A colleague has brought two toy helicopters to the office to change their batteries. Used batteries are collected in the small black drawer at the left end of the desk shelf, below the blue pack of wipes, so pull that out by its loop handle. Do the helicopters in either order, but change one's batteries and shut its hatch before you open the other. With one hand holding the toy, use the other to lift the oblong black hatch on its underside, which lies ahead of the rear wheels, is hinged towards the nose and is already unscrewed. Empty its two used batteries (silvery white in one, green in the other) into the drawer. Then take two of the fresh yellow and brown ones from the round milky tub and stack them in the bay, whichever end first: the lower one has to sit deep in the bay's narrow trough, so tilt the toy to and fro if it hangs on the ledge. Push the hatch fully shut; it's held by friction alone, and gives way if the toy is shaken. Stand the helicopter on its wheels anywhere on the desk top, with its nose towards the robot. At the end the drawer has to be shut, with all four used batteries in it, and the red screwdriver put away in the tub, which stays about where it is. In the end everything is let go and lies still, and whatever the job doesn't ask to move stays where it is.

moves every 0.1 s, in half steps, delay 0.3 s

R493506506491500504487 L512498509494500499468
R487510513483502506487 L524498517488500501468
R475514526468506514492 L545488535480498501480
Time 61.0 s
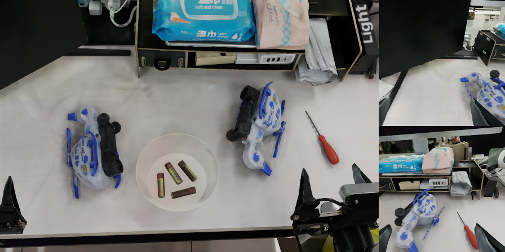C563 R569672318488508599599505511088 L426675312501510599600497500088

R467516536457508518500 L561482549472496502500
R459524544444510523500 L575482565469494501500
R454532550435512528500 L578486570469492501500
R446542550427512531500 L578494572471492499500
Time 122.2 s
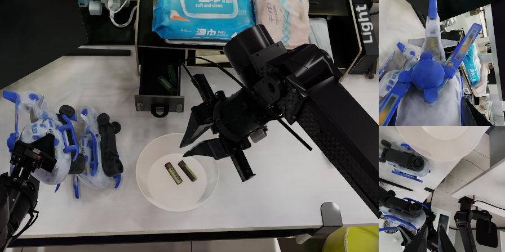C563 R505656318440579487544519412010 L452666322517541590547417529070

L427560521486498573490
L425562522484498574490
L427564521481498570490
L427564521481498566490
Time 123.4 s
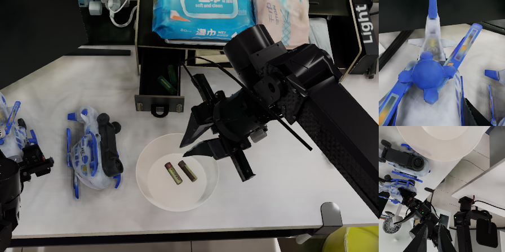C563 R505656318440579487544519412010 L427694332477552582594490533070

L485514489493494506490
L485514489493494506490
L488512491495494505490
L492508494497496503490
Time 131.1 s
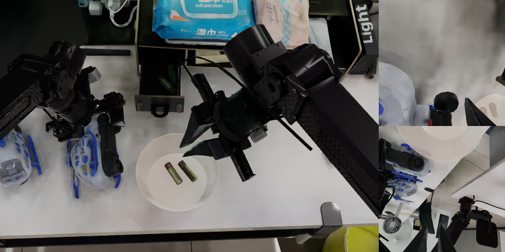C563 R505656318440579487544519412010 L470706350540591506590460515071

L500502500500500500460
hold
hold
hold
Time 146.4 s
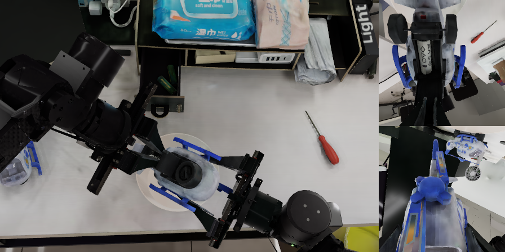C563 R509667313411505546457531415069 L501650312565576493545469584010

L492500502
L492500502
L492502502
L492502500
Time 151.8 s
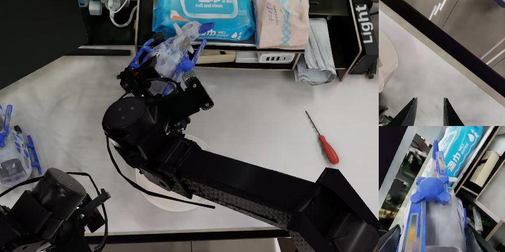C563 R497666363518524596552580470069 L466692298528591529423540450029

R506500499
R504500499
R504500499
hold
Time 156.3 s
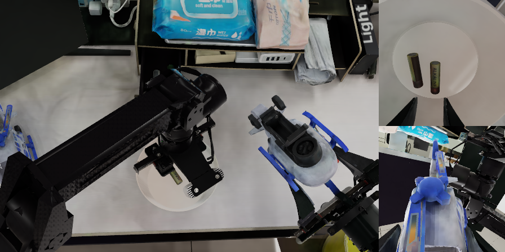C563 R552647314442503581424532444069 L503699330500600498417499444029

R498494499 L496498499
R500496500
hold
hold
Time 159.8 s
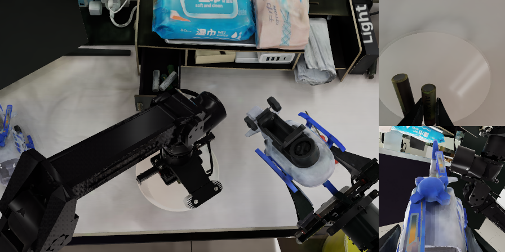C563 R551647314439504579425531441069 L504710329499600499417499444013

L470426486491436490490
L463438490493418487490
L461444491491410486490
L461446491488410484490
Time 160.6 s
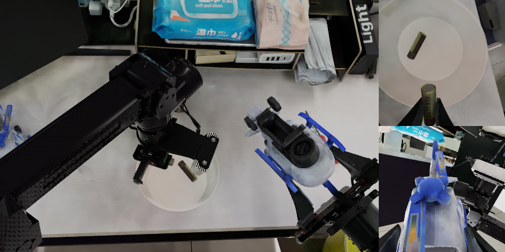C563 R551647314439504579425531441069 L496687326511599495470498405013

R445528501500484500490 L460446487480414486490
R429542504498480500490 L459446485478412487490
R417546503500478500490 L461446484474414486490
R417540503504478501490 L461448484472414486490
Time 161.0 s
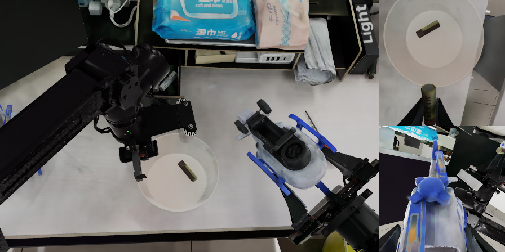C563 R547647313436503577428532438069 L490680324520598494516491402013

R417536503507478503490 L465450482470416486490
R416532501507476503490 L469450481470418486490
R416526499507476504490 L473452480468418487490
R416526499507476504490 L475452481466418487490
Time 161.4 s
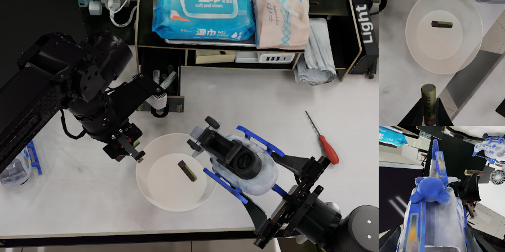C563 R529658313423507563441530425069 L483671323531595494567474431013

R436516500507482504490 L483454479462418486490
R455502500507488504490 L487456480460418487490
R477494499507494504490 L497458480458420485490
R491496498 L503460479458420485490
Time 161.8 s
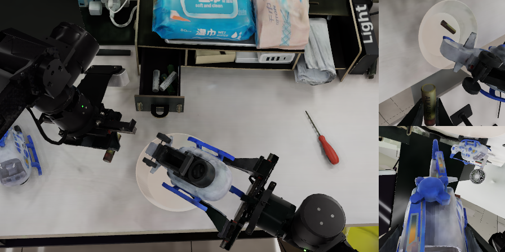C563 R515667313414508551453529416068 L480664321540592495587461471013

R500496500 L518464479456420486490
L529466483454422486490
L550472486454426486490
L566476485456430486490
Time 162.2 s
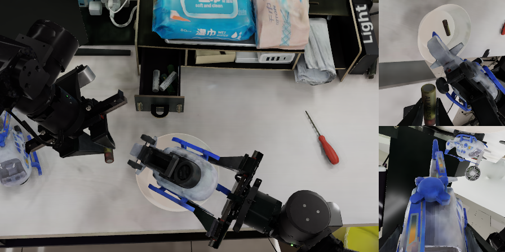C563 R509667313411505546457531415068 L480658318550587495583454533013

L565480489465446490490
L554484494473460492490
L528488498486478495490
L509490502495488497490
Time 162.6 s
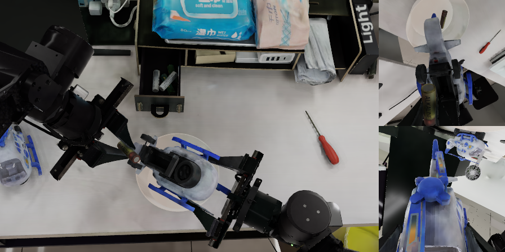C563 R509667313411504546457531415068 L490655316557582495556465575013

L498492500
L496492499
L496492499
L496490499
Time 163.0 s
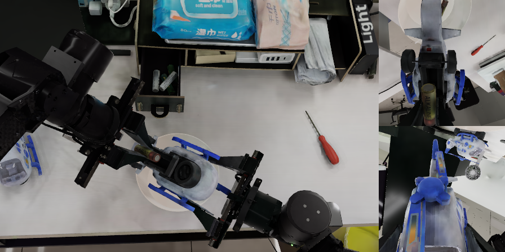C563 R509667313411504546457531415068 L495654316559580496545471584013

L496490499
L498492499
L498496499
hold
hold
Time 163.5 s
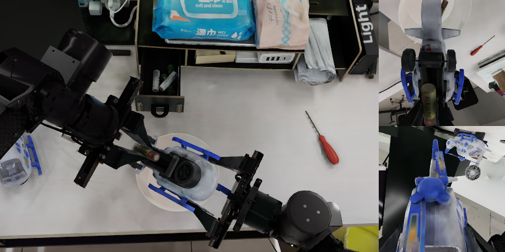C563 R509667313411504546457531415068 L495654316560580496545471585013

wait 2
L506506499501500498490
L510514498
L518524500503498495490
L527532500504496493490
L525528502505496495490
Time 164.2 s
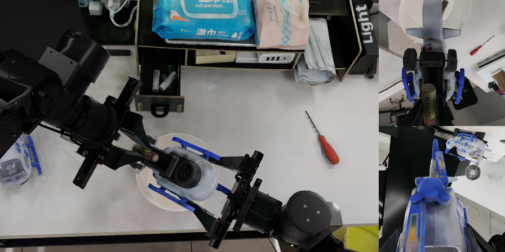C563 R509667313411504546457531415068 L495654316560580497544470585013

L520520506
L512516509505498503490
L506516509506496507490
L504514507504496507490
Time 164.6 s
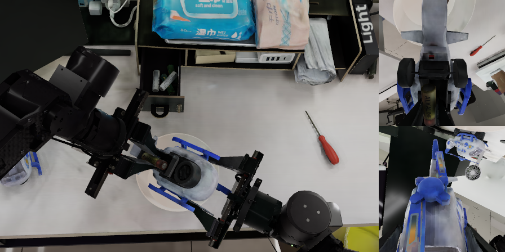C563 R509667313411504546457531415068 L498659315562578498542469585013

L500512508503496505490
L499508506
L501508506
L501506504501500504514
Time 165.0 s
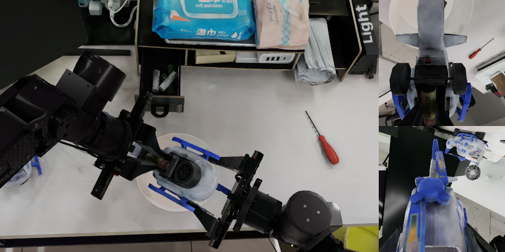C563 R509667313411504546457531415068 L499661316560580501542468585013

L501506504501500504506
L499506504
L499504502
hold
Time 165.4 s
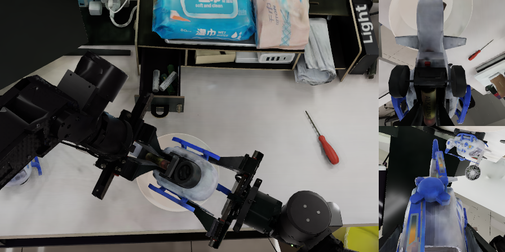C563 R509667313411504546458531415068 L500661316560580502542467585017

hold
hold
hold
L489486498500500498500
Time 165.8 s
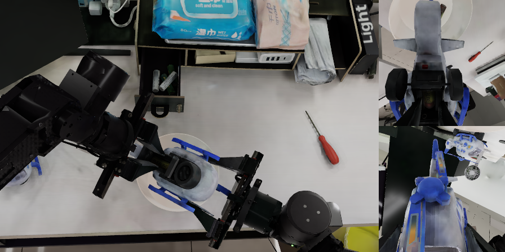C563 R509667313411504546458531415068 L499662316559581502542468585019

L481472498499502496500
R518492498 L468452495503510495515
R536484498500504500490 L463438490507518494515
R566474491498506500490 L469452483523540501509
R586472488495508497490 L480472476537558508500
R593470486493510497490 L488488476546570512500
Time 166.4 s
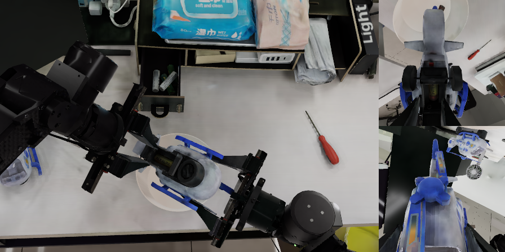C563 R511665314412503547456532416068 L495657317559580501544466583028

R589474485489508496490 L489494480548572513500
R587470484487510499490 L492500483547574516500
R587460484489512498490 L492502485547574516500
R584456482490514500490 L493506487544576514500
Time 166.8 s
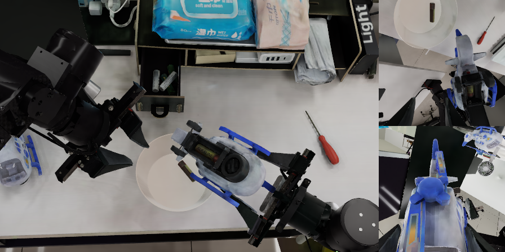C563 R528656313416500555448534422068 L492651313556583499569453555033

R580456483490514500490 L495506489544576514500
R558468484490508502490 L498510490542578515500
R538478487490504502490 L500512492542580515500
R516492490490500502490 L501516496541582515500
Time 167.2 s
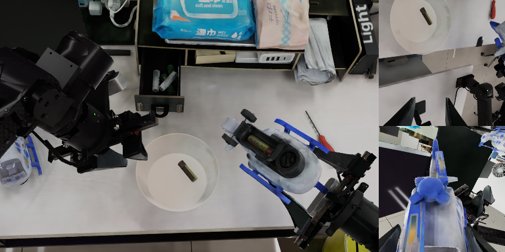C563 R546646311424501565439535429068 L491651310548588499587452504033

R505500497493498504490 L503518497539584516500
R498508499493498504490 L504522499537584516500
R498506500495498503490 L506524501535584517500
R500508502493500504490 L509528504532582515500
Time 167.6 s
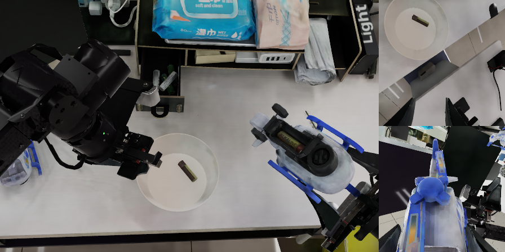C563 R554640309427502569436534431068 L490653308541591500582463457033

R500508502493500504490 L512532506530582515500
R500506500495500503490 L514536509530582515500
L517542512528584516500
L523548519526584514500
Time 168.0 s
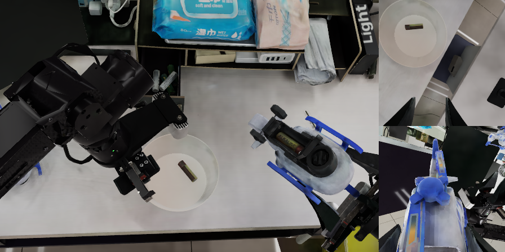C563 R553641309426502568437533430068 L491659308531595500546486412033

L526554523524584515500
L532564530522584515500
L536570533521584518500
L543580543518582516500
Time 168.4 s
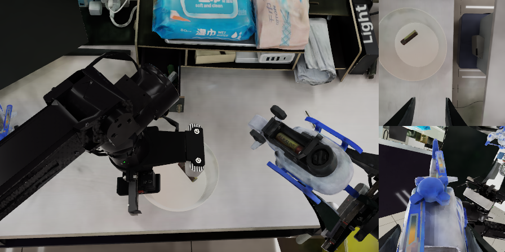C563 R553641309426502568436532430068 L494667310522598502496503400033

L549584550518578514500
L551584558515564511500
L551584558511554510500
L540564546508536506500
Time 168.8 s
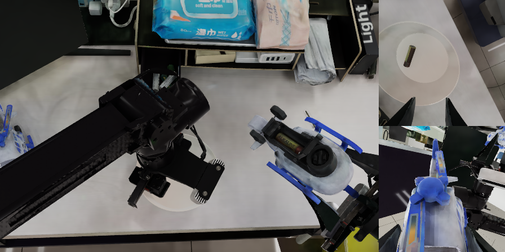C563 R553641309426503568436531430068 L500682317512599504447509416033

L529544534505522503500
L515516519502510500500
L506504509
hold
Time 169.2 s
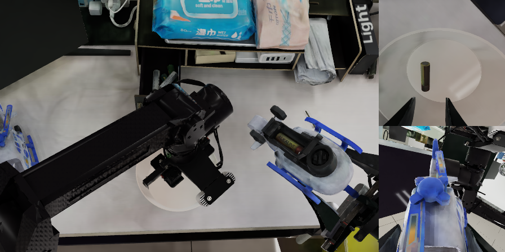C563 R553641309426502568436531430068 L508697327507600506424509435033

hold
hold
hold
L502508500
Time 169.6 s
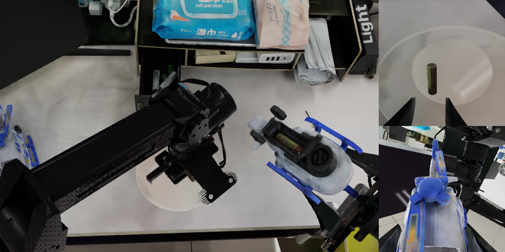C563 R553641309426503568436531430068 L509699329507600506422510438033

L502520501
L505540503
L505554505
L507554504
L507546504
L507528503
